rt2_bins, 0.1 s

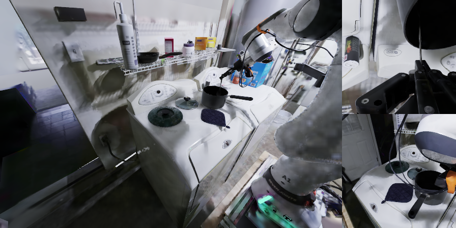R 583 -377 192, 62 29 -72, -28 95 15, 3. Camera 79 477 499, 65 -49 -58, -59 -81 1

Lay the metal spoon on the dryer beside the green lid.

0 127 134 141 124 132 128 255
